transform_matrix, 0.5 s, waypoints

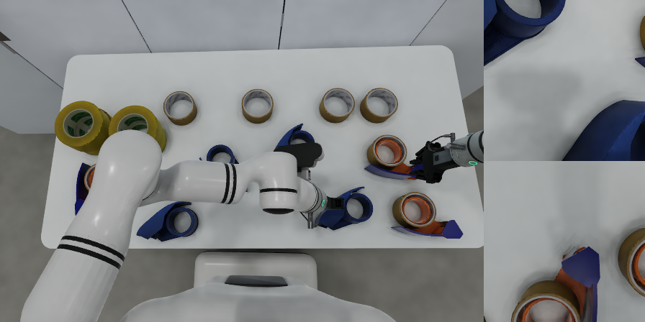R 323 -362 129, 2 15 -99, -99 12 0, 15. L 236 -162 95, 0 -43 -90, 0 -90 43, 0. Camera 159 17 849, 24 4 -97, 1 -100 -4
right matrix: -0.120 -0.993 0.020 0.323 -0.981 0.122 0.148 -0.362 -0.150 -0.001 -0.989 0.129; gripper: 0.015
left matrix: 1.000 0.000 0.001 0.236 0.001 -0.900 -0.435 -0.162 0.001 0.435 -0.900 0.095; gripper: 0.000

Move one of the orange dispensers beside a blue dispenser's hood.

right matrix: -0.126 -0.992 0.019 0.322 -0.980 0.128 0.152 -0.367 -0.153 0.001 -0.988 0.054
left matrix: 1.000 0.001 0.001 0.236 0.002 -0.900 -0.435 -0.162 0.001 0.435 -0.900 0.095
